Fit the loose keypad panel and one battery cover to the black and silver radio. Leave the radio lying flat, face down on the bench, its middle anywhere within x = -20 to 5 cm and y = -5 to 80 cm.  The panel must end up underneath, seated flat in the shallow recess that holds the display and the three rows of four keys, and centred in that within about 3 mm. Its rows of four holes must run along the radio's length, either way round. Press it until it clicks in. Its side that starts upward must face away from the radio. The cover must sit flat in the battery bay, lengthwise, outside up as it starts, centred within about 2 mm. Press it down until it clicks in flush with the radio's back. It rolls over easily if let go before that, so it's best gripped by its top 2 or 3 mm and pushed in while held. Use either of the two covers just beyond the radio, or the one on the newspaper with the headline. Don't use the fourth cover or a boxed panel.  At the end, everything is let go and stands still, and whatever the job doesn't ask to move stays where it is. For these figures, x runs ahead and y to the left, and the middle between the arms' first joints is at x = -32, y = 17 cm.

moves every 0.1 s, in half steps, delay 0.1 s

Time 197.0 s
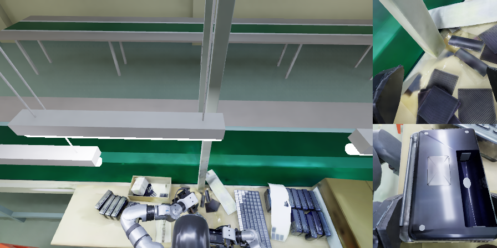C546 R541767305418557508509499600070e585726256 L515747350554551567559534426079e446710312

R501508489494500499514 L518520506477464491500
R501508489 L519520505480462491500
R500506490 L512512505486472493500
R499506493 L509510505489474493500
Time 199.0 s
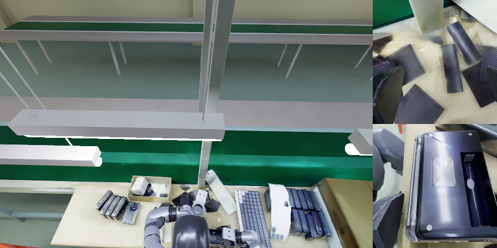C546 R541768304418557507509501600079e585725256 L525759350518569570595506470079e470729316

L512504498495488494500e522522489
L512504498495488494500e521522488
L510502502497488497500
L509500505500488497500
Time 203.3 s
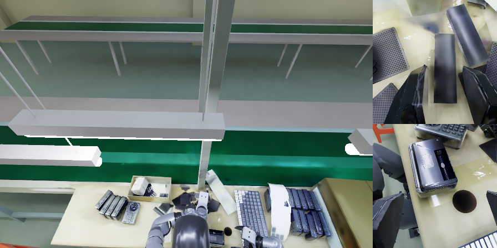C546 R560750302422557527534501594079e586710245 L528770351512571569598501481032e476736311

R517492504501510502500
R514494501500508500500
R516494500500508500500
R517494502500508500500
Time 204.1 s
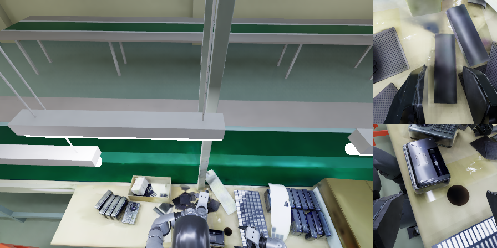C546 R563748302424557532539501592079e585709243 L528770351512571569598501481032e476736311

R514494501500508500500e502484499 L503496503
R511496504 L503496503
R508496506
R508498504
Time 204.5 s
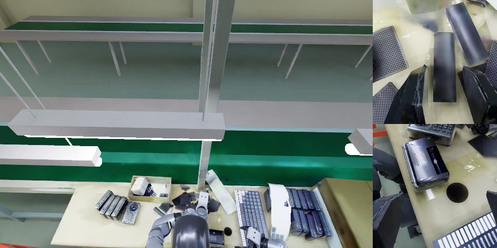C546 R564748302425557533541502591079e585707243 L528770351513572569598501481032e476737310

R505498503
R505498503
R504498502
R504498502
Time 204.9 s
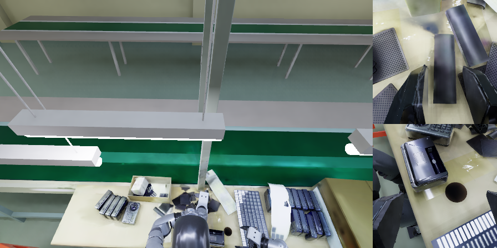C546 R564748302425557534542501591079e585707243 L528770351512571569598501481032e476737310

hold
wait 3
L500502500
L500504500
hold
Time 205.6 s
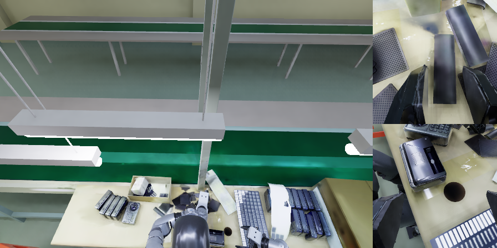C546 R565748302425557534542501591079e585707243 L528770351512571569598502481032e476737310

hold
L500502497500502500495
L500502497500502500495
L499500498500500500490
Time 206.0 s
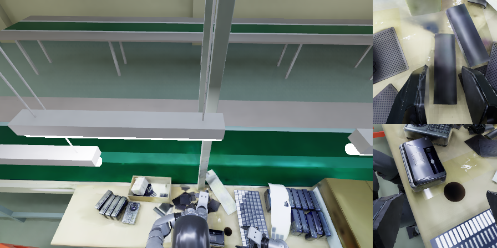C546 R565748302425557534542501591079e585707243 L528770351513571569598501481029e476737310

L500500500500500500490
L498500501500500500490
L500500500500500500490
L499500498500500500495
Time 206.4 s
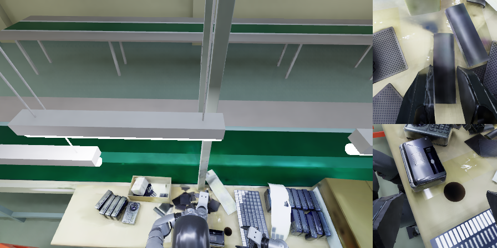C546 R565748302425557534542501591079e585707243 L528770351513571569598501481021e476737310

L500500500498500501495
L500500500500500500495
L500500500500500500505
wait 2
L498492501502500499500
L498482504506500498500
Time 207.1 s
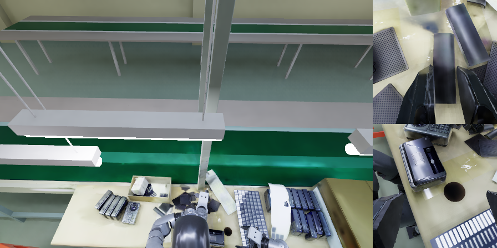C546 R565748302425557534542501591079e585707243 L528770351513571569598501480021e476737310

L497472505507502499500
L497464505509504498500
L498454501504514499500
L499446496502522499500
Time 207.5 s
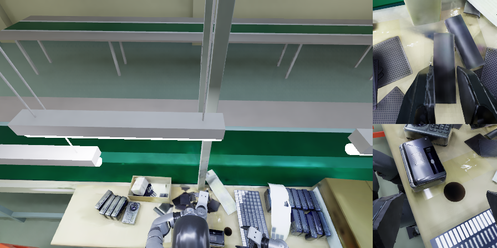C546 R565748302425557534542501591079e585707243 L528766351515568571598501478021e474736311

L503446487500530500500
L503452479500532500500
L506464469499538498500
L505474462499542498500
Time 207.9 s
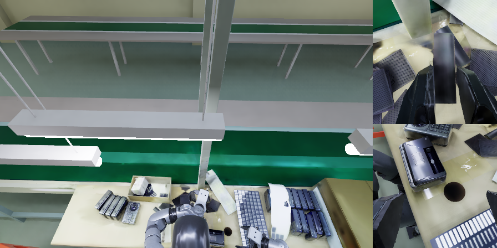C546 R565748302425557534542501591079e585707243 L528757349527568568592502462021e470732314

L506482457497544500500
L507486452498546501500e473496496
L506488451500546500500e478498495
L505488452500546500500
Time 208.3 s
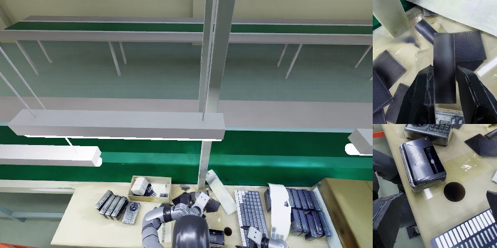C546 R565748302425557534542501591079e585707243 L529755341544569557579502438021e465729314

L502490455500544500500
L505492452498546501500
L505494452500544500500
L503496453500544500500
